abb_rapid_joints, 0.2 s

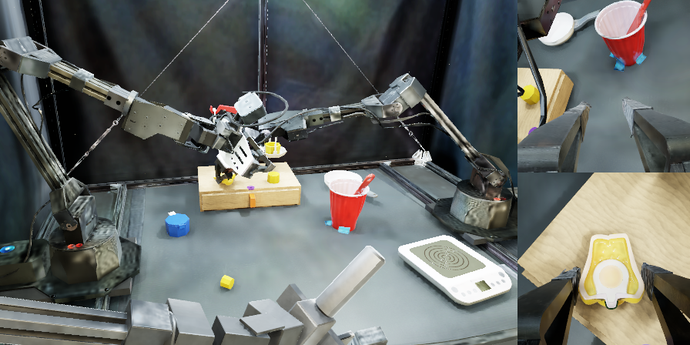R joints -17 45 -34 -31 48 52, 263 141 82, 52 38 -76, 60 -80 1, 47. L joints -9 -21 48 -98 -28 102, 39 81 208, 32 -83 -45, -93 -21 -29, 25. Camera -745 287 525, 90 -21 -39, -23 -97 1
T_ROB_R: MoveAbsJ [-17.1,45.4,-33.6,-30.8,48.2,51.7], vmax, fine, tool0;
T_ROB_R: g_MoveTo 47.3;
T_ROB_L: MoveAbsJ [-9.2,-21.0,48.3,-97.6,-28.4,102.1], vmax, fine, tool0;
T_ROB_L: g_MoveTo 24.8;

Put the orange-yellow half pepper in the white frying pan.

T_ROB_R: MoveAbsJ [-16.9,45.2,-33.2,-30.9,48.0,51.8], vmax, fine, tool0;
T_ROB_R: g_MoveTo 28.8;
T_ROB_L: MoveAbsJ [2.6,-28.0,54.0,-92.9,-15.3,102.4], vmax, fine, tool0;
T_ROB_L: g_MoveTo 24.4;
